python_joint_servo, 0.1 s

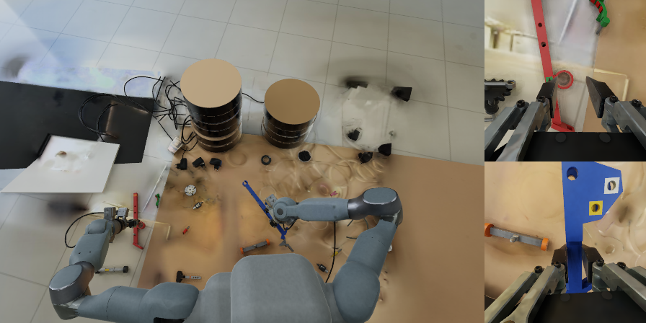R joints 7 52 -86 103 121 -37 47, 318 -123 143, -1 1 -100, 55 -84 -1, 18. L joints 34 -16 46 -60 -81 22 22, 377 589 102, 31 -12 -94, -3 -99 12, 37. Camera 66 52 1517, 40 -2 -92, -5 -100 0
right.servo_j([0.120, 0.911, -1.504, 1.795, 2.121, -0.643, 0.821])
right.gripper.move(0.018)
left.servo_j([0.588, -0.287, 0.795, -1.049, -1.411, 0.388, 0.378])
left.gripper.move(0.037)

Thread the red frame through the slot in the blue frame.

right.servo_j([0.169, 0.925, -1.564, 1.792, 2.128, -0.616, 0.796])
right.gripper.move(0.000)
left.servo_j([0.564, -0.330, 0.794, -0.983, -1.400, 0.429, 0.347])
left.gripper.move(0.038)
